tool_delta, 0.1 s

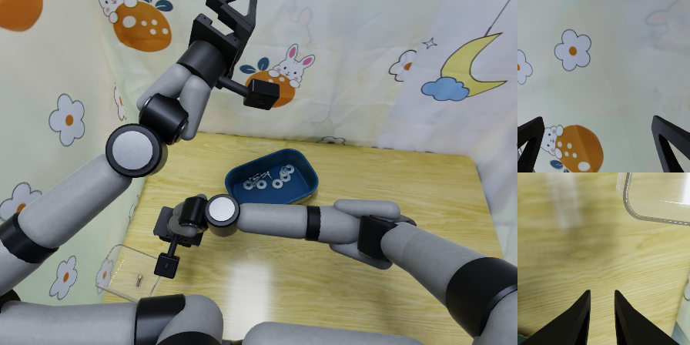R -188 736 285, -22 97 10, -95 -23 19, 19. L -27 283 449, 46 -8 88, -32 91 25, 89. Camera 830, 0 84 54, 100 0 0

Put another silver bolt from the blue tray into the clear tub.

R470478494504500496499 L500500500500500500499
